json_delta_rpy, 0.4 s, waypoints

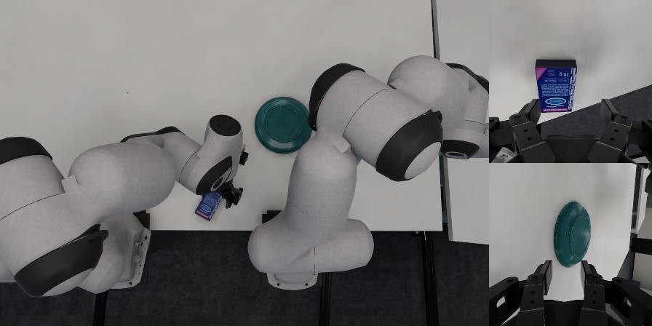R 286 -430 112, 17 82 -54, 11 53 84, 32. L 103 -34 66, -46 12 -88, -41 -91 10, 67. Camera 77 -117 1206, 11 0 -99, 0 -100 0

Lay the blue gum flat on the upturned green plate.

{"right": {"position": {"x": 0.9, "y": -0.9, "z": 0.0}, "rotation": {"roll": 0.1, "pitch": 0.1, "yaw": 0.0}}, "left": {"position": {"x": -10.1, "y": 24.0, "z": 4.0}, "rotation": {"roll": 4.2, "pitch": -2.0, "yaw": -2.6}}}
